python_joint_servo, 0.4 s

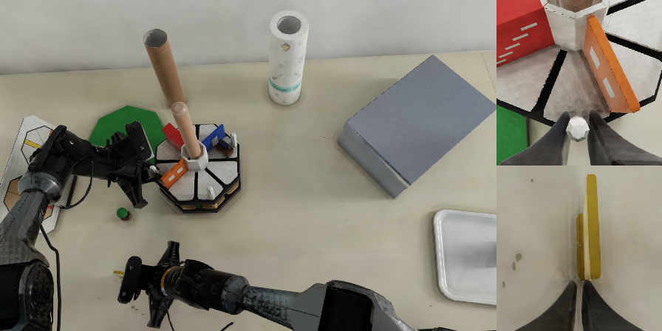R joints 74 132 -93 9 23 -13, 167 233 24, 12 52 -84, 98 -21 1, 4. L joints 3 106 -70 -36 55 94, 379 220 119, 17 -46 -87, -94 -35 0, 13. Camera 70 22 865, 39 0 -92, -5 -100 -2
right.servo_j([1.287, 2.302, -1.619, 0.156, 0.398, -0.229])
right.gripper.move(0.004)
left.servo_j([0.056, 1.849, -1.218, -0.634, 0.965, 1.644])
left.gripper.move(0.013)

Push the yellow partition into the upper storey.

right.servo_j([1.279, 2.263, -1.624, 0.149, 0.437, -0.217])
right.gripper.move(0.000)
left.gripper.move(0.000)
